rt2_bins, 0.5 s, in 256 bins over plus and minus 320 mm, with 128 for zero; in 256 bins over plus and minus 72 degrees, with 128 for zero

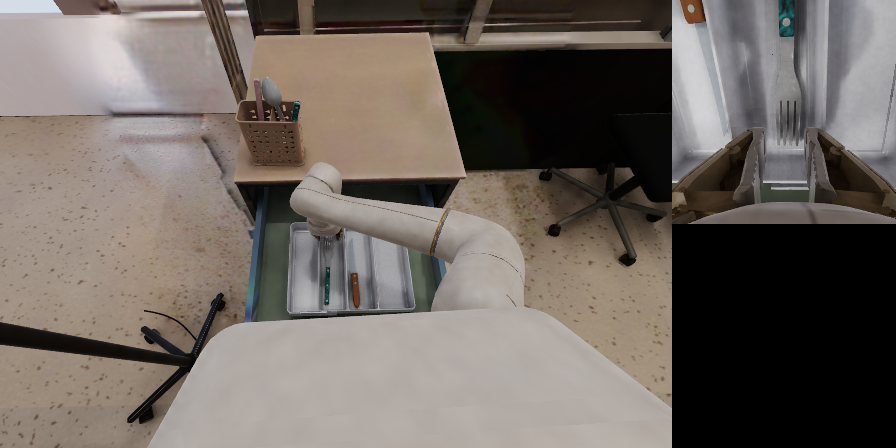R 556 27 618, 1 -6 -100, 9 99 -6, 30. Camera 171 29 1454, 46 -3 -89, -6 -100 0

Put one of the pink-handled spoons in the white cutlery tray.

0 128 128 137 128 128 128 211
